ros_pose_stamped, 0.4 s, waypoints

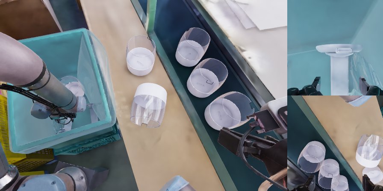R 256 -193 415, 48 -1 -88, -2 100 -2, 88. L 286 502 -216, -35 -4 -94, -33 94 8, 74. Camera 150 31 740, 41 3 -91, 22 -97 6
right_pose: {position: {x: 0.2555, y: -0.1931, z: 0.4151}, orientation: {x: -0.012, y: 0.969, z: -0.007, w: 0.245}}
right_gripper: {position: 0.0876}
left_pose: {position: {x: 0.2860, y: 0.5018, z: -0.2163}, orientation: {x: 0.173, y: -0.969, z: -0.009, w: 0.177}}
left_gripper: {position: 0.0738}

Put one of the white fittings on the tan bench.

left_pose: {position: {x: 0.2598, y: 0.4974, z: -0.2596}, orientation: {x: 0.179, y: -0.968, z: -0.007, w: 0.177}}
left_gripper: {position: 0.0696}
